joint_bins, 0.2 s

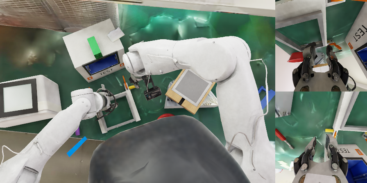R joints 25 -85 -59 -81 -106 -30 -37, 407 -105 94, -11 -1 -99, -8 100 0, 31. L joints 37 -56 -19 -100 -127 37 57, 372 50 86, 11 -33 -94, 98 -14 16, 32. Camera 179 -8 1038, 19 -7 -98, -34 -94 0

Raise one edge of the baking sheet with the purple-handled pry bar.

128 128 128 128 128 128 128 68 128 135 136 112 150 134 128 68
